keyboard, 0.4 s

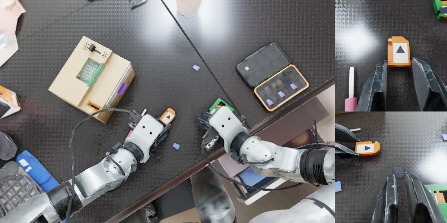R 76 680 124, -62 54 57, 68 0 74, 9. L -22 703 115, 53 54 65, 77 -1 -63, 25. Camera 720, -1 98 20, 100 1 0

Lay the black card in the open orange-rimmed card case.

R> d91 f1 w37 e6 x9 L> x25
